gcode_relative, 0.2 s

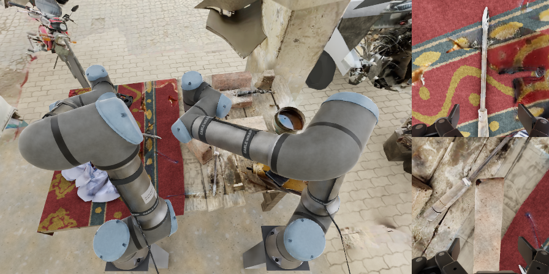R 470 56 148, 0 0 -100, -65 76 0, 87. L 558 426 102, 0 0 -100, -98 20 0, 88. Camera -106 16 990, 54 -1 -84, 0 -100 1

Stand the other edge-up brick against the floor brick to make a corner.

T1 G91 G1 X-0.3 Y-0.1 Z-12.6 A0.0 B0.0 C-1.2 S87.2
